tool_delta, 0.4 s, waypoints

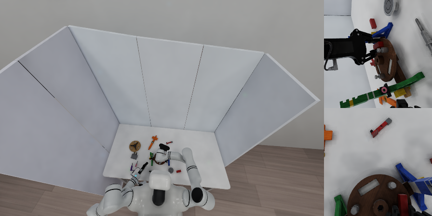R -7 1269 374, 8 98 16, 90 0 -44, 23. L -167 1251 342, 46 39 80, -33 91 -26, 0. Camera 1334, -1 77 63, 100 2 0

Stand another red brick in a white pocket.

R499501473500500501499 L500500500499499501500
